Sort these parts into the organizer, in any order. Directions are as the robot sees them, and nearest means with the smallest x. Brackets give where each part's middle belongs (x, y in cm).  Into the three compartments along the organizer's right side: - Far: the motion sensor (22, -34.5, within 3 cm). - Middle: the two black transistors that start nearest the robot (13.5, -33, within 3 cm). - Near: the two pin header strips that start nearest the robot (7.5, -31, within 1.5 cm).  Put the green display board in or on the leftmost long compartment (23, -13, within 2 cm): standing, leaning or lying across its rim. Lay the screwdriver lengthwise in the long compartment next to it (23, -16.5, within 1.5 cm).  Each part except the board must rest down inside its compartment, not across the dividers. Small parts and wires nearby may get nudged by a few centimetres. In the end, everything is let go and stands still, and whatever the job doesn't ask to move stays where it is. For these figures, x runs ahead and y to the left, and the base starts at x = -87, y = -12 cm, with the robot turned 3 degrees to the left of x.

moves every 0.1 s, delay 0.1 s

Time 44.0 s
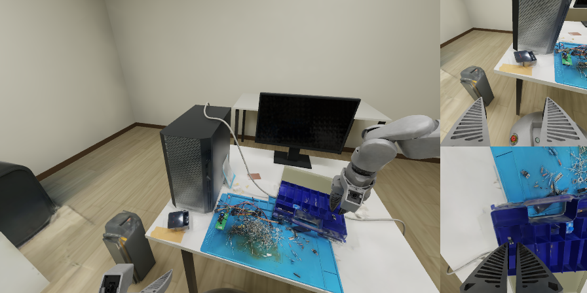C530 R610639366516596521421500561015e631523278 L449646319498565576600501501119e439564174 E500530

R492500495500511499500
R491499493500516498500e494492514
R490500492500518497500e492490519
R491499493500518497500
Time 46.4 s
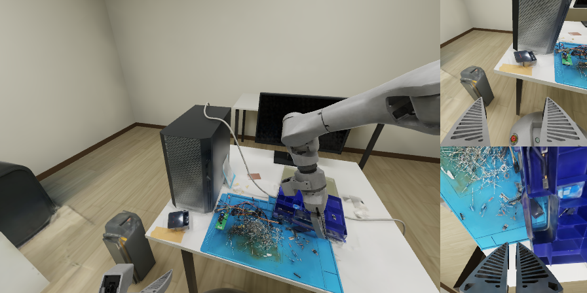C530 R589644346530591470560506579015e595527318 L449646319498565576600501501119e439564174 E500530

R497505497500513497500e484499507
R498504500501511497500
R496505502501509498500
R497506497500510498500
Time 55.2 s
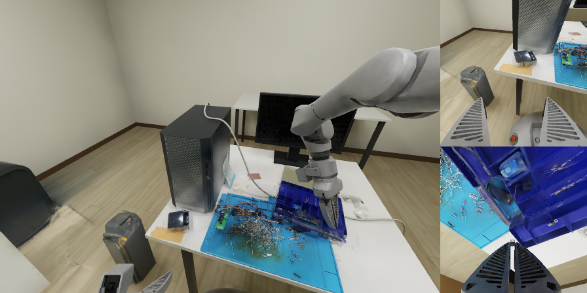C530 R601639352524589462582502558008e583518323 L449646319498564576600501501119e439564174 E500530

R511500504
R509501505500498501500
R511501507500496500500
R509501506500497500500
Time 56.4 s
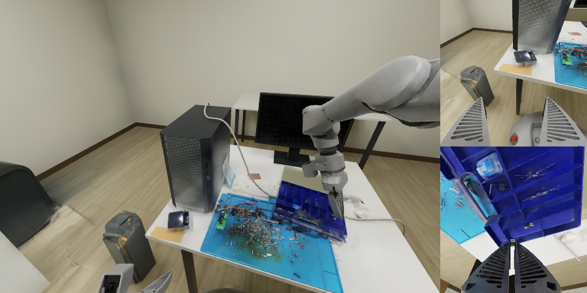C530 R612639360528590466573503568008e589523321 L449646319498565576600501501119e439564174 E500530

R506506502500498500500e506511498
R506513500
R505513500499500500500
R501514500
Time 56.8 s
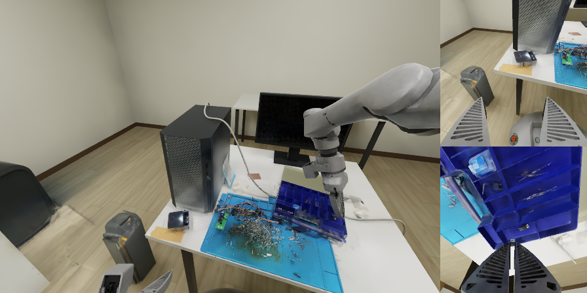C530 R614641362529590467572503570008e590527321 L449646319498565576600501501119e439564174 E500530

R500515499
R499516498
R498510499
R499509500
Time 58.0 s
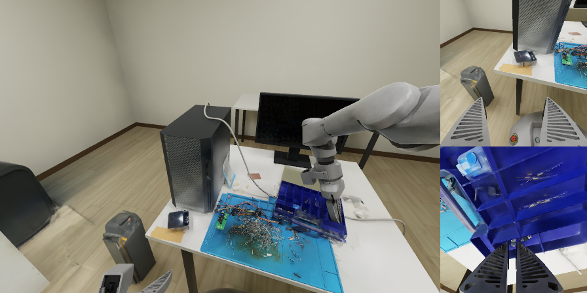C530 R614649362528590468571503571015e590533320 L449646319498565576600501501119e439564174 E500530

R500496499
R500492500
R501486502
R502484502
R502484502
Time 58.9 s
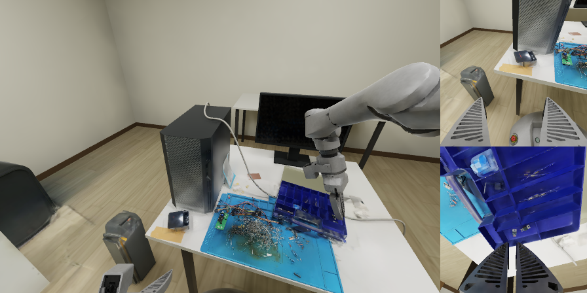C530 R614640361528590467571504571015e591526320 L449646319498564576600501501119e439564174 E500530

R502496502
R501498501
R501498501
R501498501
R501498501
hold
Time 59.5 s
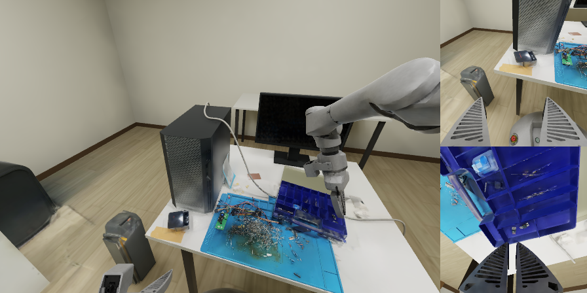C530 R615639362528590468571503571015e592525320 L449646319498565576600501501119e439564174 E500530

hold
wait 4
R494499502501500501500
R489498505502499503500
R487497506503499504500
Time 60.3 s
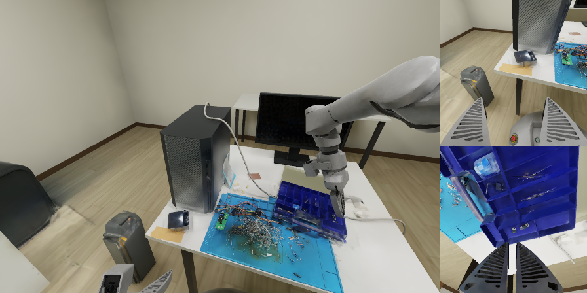C530 R612638362527591469570504571015e592524320 L449646319498564576600501501119e439564174 E500530

R489498505502499503500
R489498505502499503500
R486498505503499504500
R486497506503499504500
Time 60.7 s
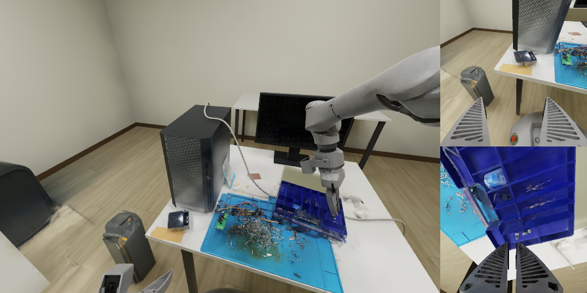C530 R608637365523593472569504572015e593521319 L449646319498564576600501501119e439564174 E500530

R487497506503499504500
R486497506503499504500
R485497506502499504500
R490498504502499502500
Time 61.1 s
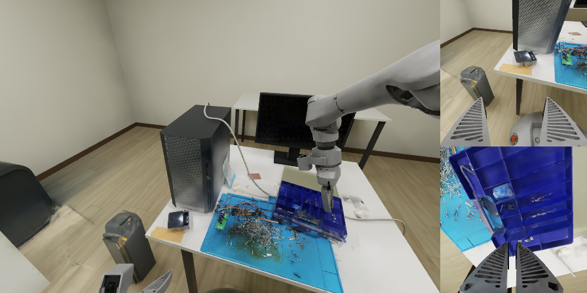C530 R603636367519595476568505573015e595518318 L449646319498565576600501501119e439564174 E500530

R489499504502499503500
R487498505502499504500
R486498506503499504500
R485499507503499504500
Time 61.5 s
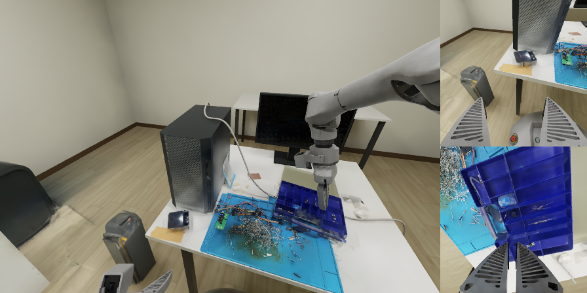C530 R599635368516596478567505574015e596517318 L449646319498564576600501501119e439564174 E500530

R485498506503499504500
R485498506503498504500
R485498506503498504500
R487499506502499504500
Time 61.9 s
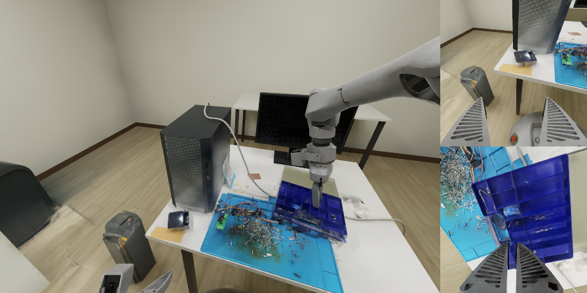C530 R593634371511598483565506576015e597515317 L449646319498564576600501501119e439564174 E500530

R487499506502499504500
R485499506503499504500
R484499506504498505500
R485498506504498505500
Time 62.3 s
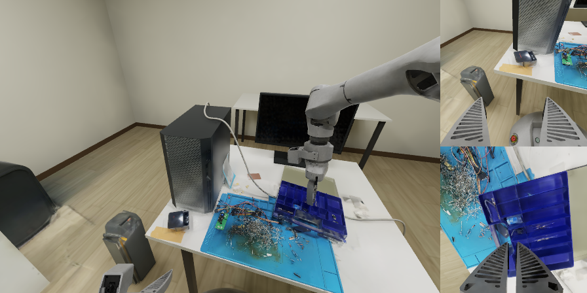C530 R587633373507599487563506578015e599515316 L449646319498564576600501501119e439564174 E500530

R485498507503499505500
R484498507503499505500
R484499507503498505500
R490500504502499503500
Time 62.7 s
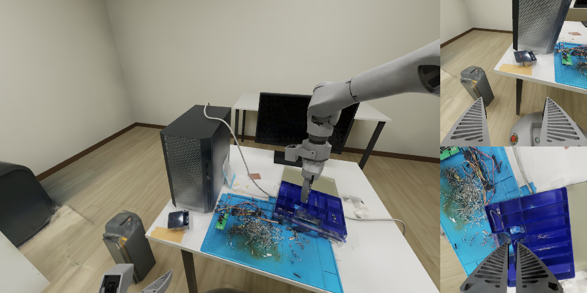C530 R583633375501600490561507579015e601514314 L449646319498564576600501501119e439564174 E500530

R490500504503499503500
R486500505504499505500
R484500506504498506500
R484500507504498506500
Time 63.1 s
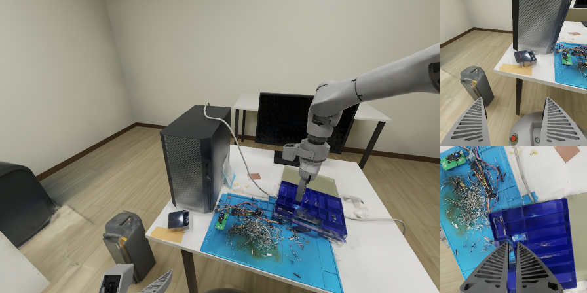C530 R578633377497600495559506580015e603514313 L449646319498564576600501501119e439564174 E500530

R484499507504498506500
R486499506504499505500
R485501506504499505500
R484503506503498506500
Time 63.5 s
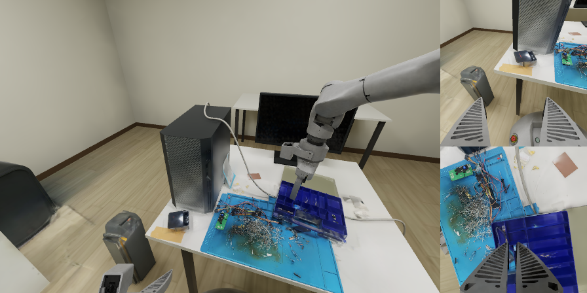C530 R573632379490600500557506582015e606514311 L449646319498564576600501501119e439564174 E500530

R484504506503498506500
R485505505504498505500
R485505505504499505500e509511494
R484504504503499506500e508512495
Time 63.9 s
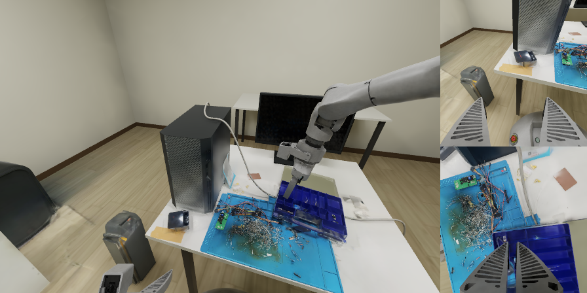C530 R567633382483598505554505584015e608516309 L449646319498564576600501501119e439564174 E500530

R493506501501499503500
R492506503502499503500
R488506505503499504500
R486508505503499504500
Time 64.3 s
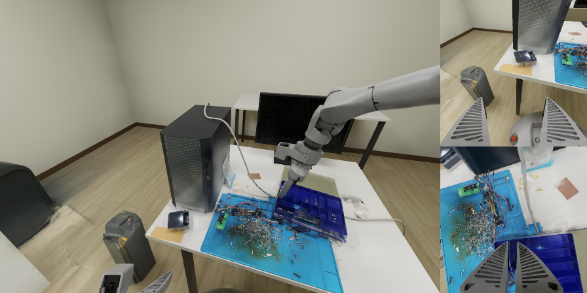C530 R562635384477597508553505585015e610519308 L449646319498564576600501501119e439564174 E500530

R485508505503498504500
R485508504503498505500
R486507504503499505500
R487507505503499504500
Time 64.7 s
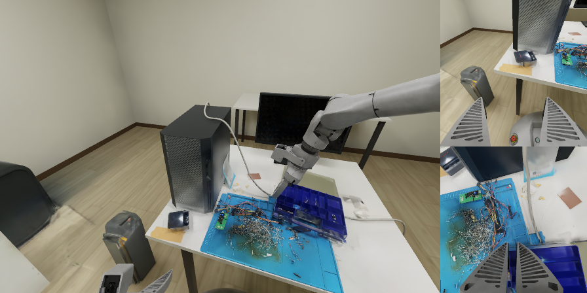C530 R557637386471595512550505586015e611522307 L449646319498564576600501501119e439564174 E500530

R489506504502499503500
R489507503502499503500
R488508505503499504500
R487509505503499504500
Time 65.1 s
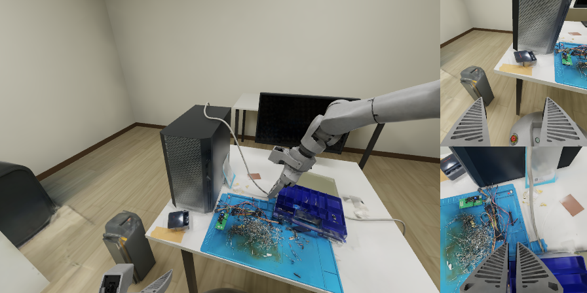C530 R552639388467593514549504587015e612525307 L449646319498565576600501501119e439564174 E500530

R488509504502499504500
R488509505502499503500
R488509506503499503500
R487509505503498504500e500514499
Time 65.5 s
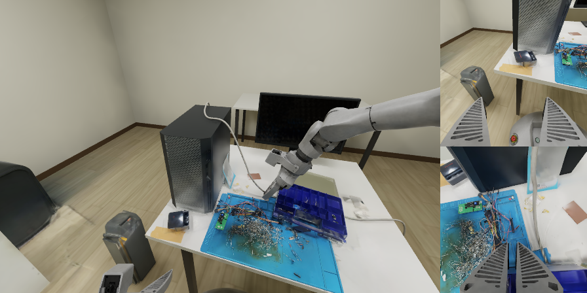C530 R548642390462591517547503588015e612528307 L449646319498565576600501501119e439564174 E500530

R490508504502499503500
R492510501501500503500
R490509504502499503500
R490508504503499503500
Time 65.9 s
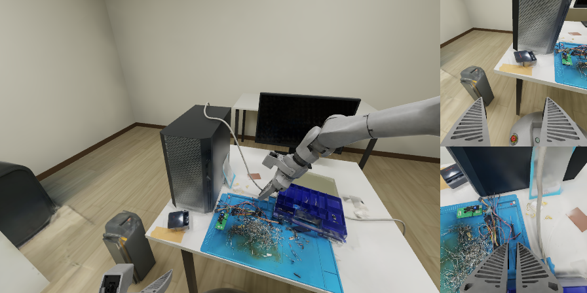C530 R544645391458589519546503589015e612532307 L449646319498565576600501501119e439564174 E500530

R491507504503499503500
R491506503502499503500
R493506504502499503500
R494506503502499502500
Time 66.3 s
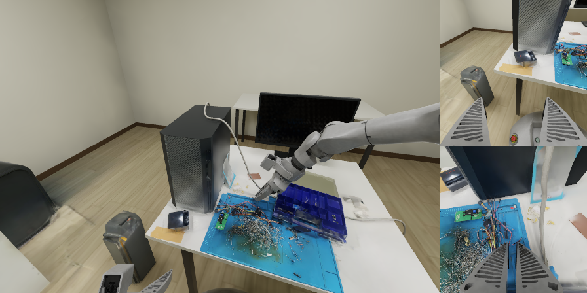C530 R540647393454587521544502590015e612535307 L449646319498565576600501501119e439564174 E500530

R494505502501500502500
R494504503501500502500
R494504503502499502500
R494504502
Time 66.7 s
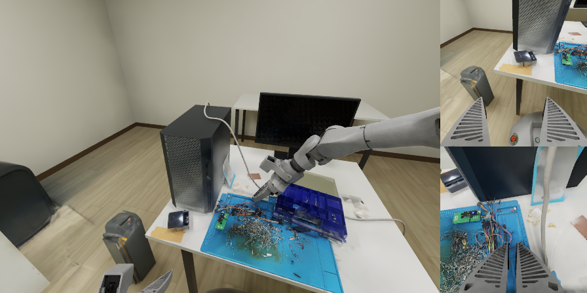C530 R539649393452585522544502590015e611536306 L449646319498564576600501501119e439564174 E500530

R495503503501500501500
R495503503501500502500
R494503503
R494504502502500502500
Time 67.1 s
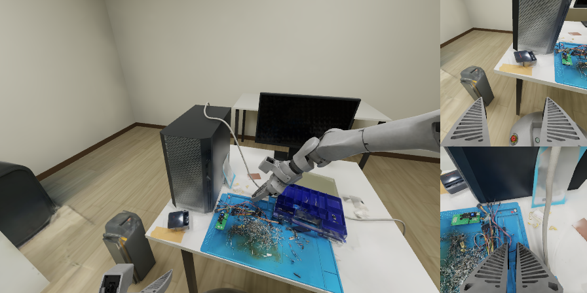C530 R537650394451584522543501590015e611538306 L449646319498565576600501501119e439564174 E500530

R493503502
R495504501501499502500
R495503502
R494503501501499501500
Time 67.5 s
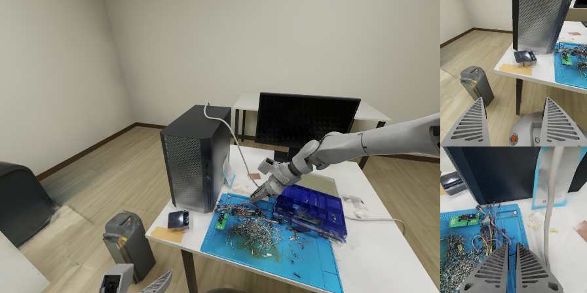C530 R536651395449583524543501590015e611539306 L449646319498564576600501501119e439564174 E500530

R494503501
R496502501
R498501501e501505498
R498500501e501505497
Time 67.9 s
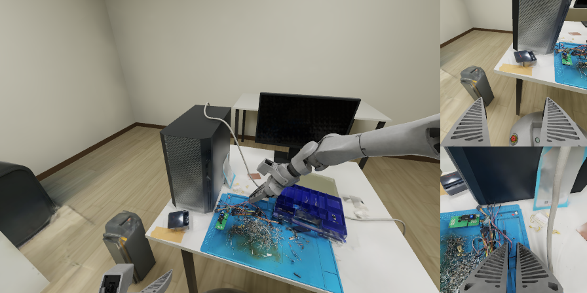C530 R534651395448582524542500591015e610540307 L449646319498564576600501501119e439564174 E500530

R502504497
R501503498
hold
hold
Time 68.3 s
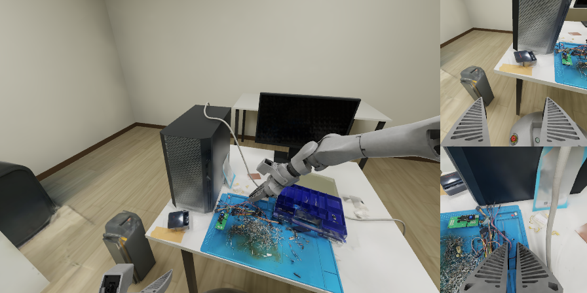C530 R535652395449582524542500591015e611541306 L449646319498564576600501501119e439564174 E500530

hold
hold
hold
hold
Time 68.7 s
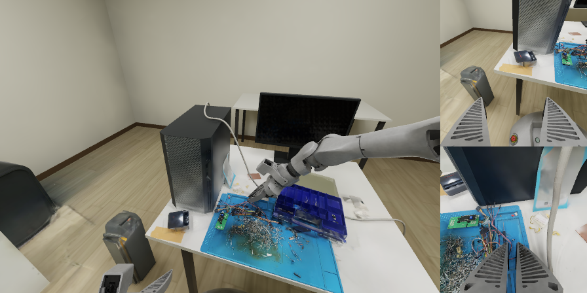C530 R534652395448582524542500591015e611542306 L449646319498564576600501501119e439564174 E500530

hold
R496500498501497503500
R492501496502494506500
R490501495503493506500
R489502495503493506500
R489502497502494506500
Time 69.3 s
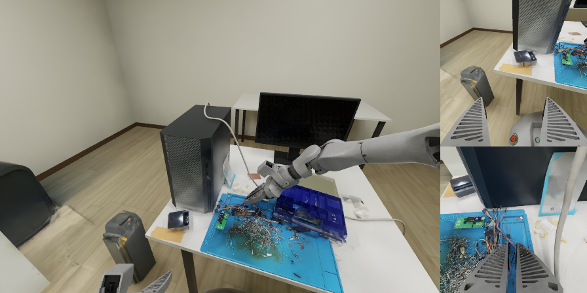C530 R531652394441578522535500594015e611545305 L449646319498565576600501501119e439564174 E500530

R489504497502495504500
R488507499501497502500
R487509501
R489506501
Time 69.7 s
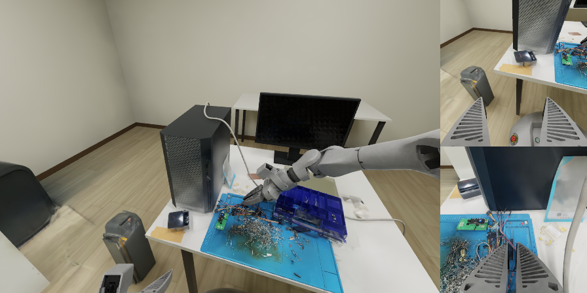C530 R527654393437575520530500595015e609549305 L449646319498565576600501501119e439564174 E500530

R490504500
R491504502
R494504502
R496503502
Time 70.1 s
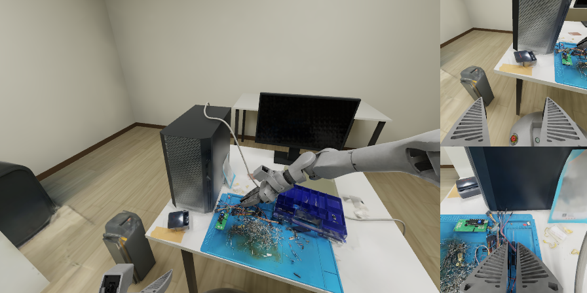C530 R525657393436575519529501596015e606551307 L449646319498565576600501501119e439564174 E500530

R497502502
R497501501
R497501501
R497501501
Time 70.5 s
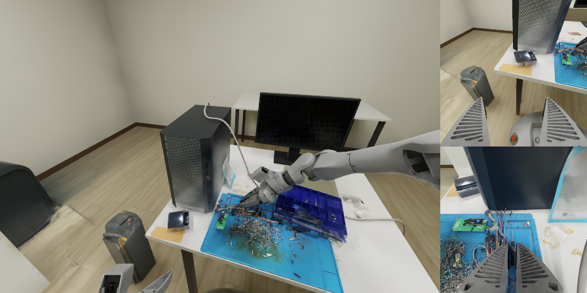C530 R524658394436575519530500596014e606552307 L449646319498564576600501501119e439564174 E500530

R497501500
R497500500
R498500499
R498500499
R498500499501500501495
R498500499500500501495
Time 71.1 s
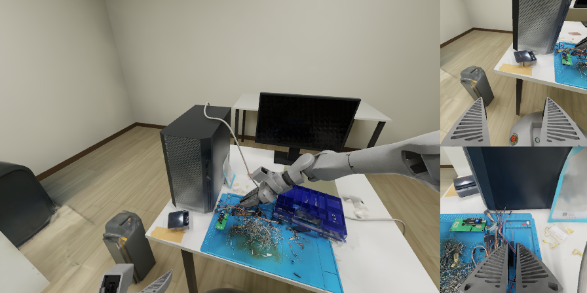C530 R524658394436574520530500596012e605552307 L449646319498564576600501501119e439564174 E500530

R500501500500500500495
R500500501500500500495
R500500500500500500495
R500500500500500500495
